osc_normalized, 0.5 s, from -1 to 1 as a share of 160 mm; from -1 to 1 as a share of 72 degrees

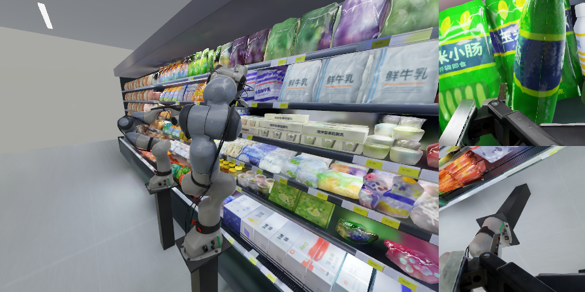R 270 -111 852, -10 36 -93, -39 -87 -29, 88. L 446 394 825, 99 15 0, 14 -96 -25, 78. Camera -353 -946 993, 56 78 -27, 81 -58 0

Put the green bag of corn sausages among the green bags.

[0.000, 0.000, 0.000, 0.000, 0.000, 0.000, -1.00, -0.001, 0.000, -0.002, 0.000, 0.000, 0.000, -0.78]
